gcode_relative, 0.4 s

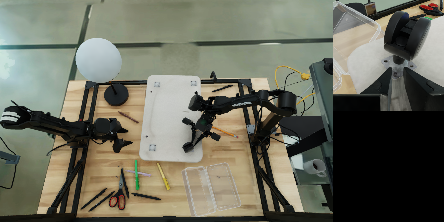R -40 -120 113, -76 46 -45, 54 84 -5, 11. L 21 214 32, 10 -78 -62, 86 38 -35, 80. Camera -315 0 1023, 44 1 -90, -1 -100 -1

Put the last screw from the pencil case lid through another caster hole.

T1 G91 G1 X-1.7 Y-20.9 Z13.8 A-3.8 B-6.7 C9.3 S10.9
